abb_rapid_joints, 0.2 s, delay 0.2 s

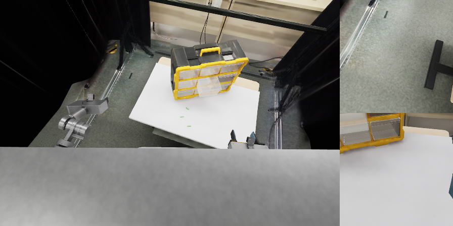R joints 58 -87 60 90 -103 -37 -74, 273 -338 237, 91 -10 -40, -11 -99 0, 82. L joints -79 -91 107 -100 21 45 -25, 482 393 179, 74 0 -67, 2 -100 2, 82. Torso joints 13. Base. Camera 75 -1 890, 42 0 -91, 1 -100 0
T_ROB_R: MoveAbsJ [57.6,-87.5,60.2,90.5,-103.3,-36.7,-73.9], vmax, fine, tool0;
T_ROB_R: g_MoveTo 82.0;
T_ROB_L: MoveAbsJ [-79.4,-91.3,106.6,-99.8,21.3,44.6,-25.1], vmax, fine, tool0;
T_ROB_L: g_MoveTo 82.0;
Set_torso [12.8];
Set_base [0.0,0.0,0.0];

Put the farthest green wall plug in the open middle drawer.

Set_base [3.3,1.0,2.2];
